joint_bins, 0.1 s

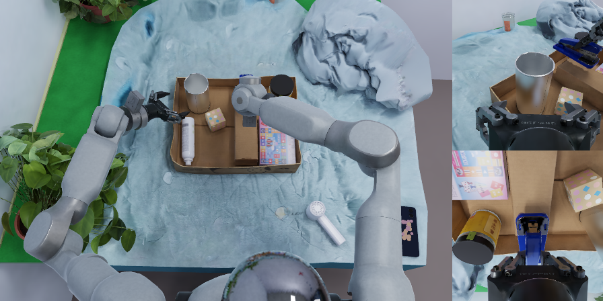R joints 21 83 -80 63 -42 15 -52, 726 -7 154, 60 0 -80, 2 100 1, 25. L joints 27 -41 12 -71 -39 26 37, 681 220 142, 58 -58 -57, -71 -71 0, 100. Camera 4 60 1302, 40 0 -92, 1 -100 0

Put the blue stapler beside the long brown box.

125 128 131 128 123 129 127 35 128 128 128 128 128 128 128 255
